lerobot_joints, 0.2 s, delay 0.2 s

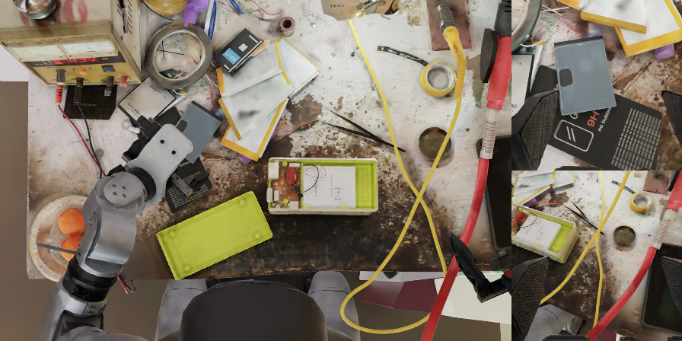R joints 26 -40 -72 -46 32 71 69, 162 -276 194, 74 33 -59, 37 -93 -5, 82. L joints -16 31 -9 -34 0 73 -41, 278 103 56, 51 -45 -73, -68 -74 -2, 76. Camera 101 3 977, 16 0 -99, 1 -100 0
{"right_j1.pos": 25.6, "right_j2.pos": -39.9, "right_j3.pos": -71.7, "right_j4.pos": -45.5, "right_j5.pos": 32.4, "right_j6.pos": 71.0, "right_j7.pos": 69.5, "right_grip.pos": 100, "left_j1.pos": -16.2, "left_j2.pos": 31.1, "left_j3.pos": -9.1, "left_j4.pos": -33.6, "left_j5.pos": 0.1, "left_j6.pos": 72.9, "left_j7.pos": -41.2, "left_grip.pos": 92}

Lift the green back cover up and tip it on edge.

{"right_j1.pos": 25.6, "right_j2.pos": -39.9, "right_j3.pos": -71.7, "right_j4.pos": -45.5, "right_j5.pos": 32.4, "right_j6.pos": 71.0, "right_j7.pos": 69.5, "right_grip.pos": 100, "left_j1.pos": 6.2, "left_j2.pos": 44.6, "left_j3.pos": -9.7, "left_j4.pos": -52.5, "left_j5.pos": -2.3, "left_j6.pos": 58.2, "left_j7.pos": -50.1, "left_grip.pos": 100}
